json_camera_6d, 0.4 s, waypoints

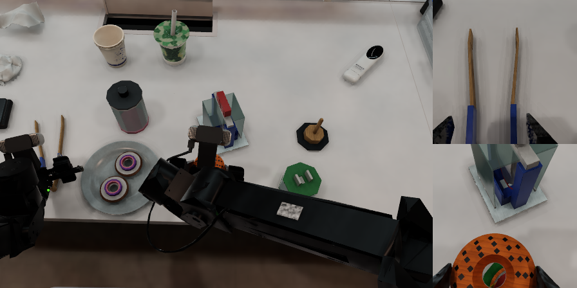R -16 48 690, 8 -27 96, 99 14 -5, 63. L -380 39 762, -23 -45 86, 96 -23 14, 57. Camera 737, 2 -47 -88
{"right": {"position": [-0.016, 0.048, 0.690], "rotation": [0.126, -0.951, -0.281, 0.988, 0.144, -0.045], "gripper": 0.063}, "left": {"position": [-0.380, 0.039, 0.762], "rotation": [-0.135, -0.863, -0.487, 0.964, -0.228, 0.137], "gripper": 0.057}}

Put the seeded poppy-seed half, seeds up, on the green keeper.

{"right": {"position": [-0.002, 0.069, 0.692], "rotation": [0.129, -0.949, -0.286, 0.986, 0.155, -0.067], "gripper": 0.060}, "left": {"position": [-0.380, 0.040, 0.762], "rotation": [-0.136, -0.863, -0.487, 0.965, -0.226, 0.132], "gripper": 0.057}}
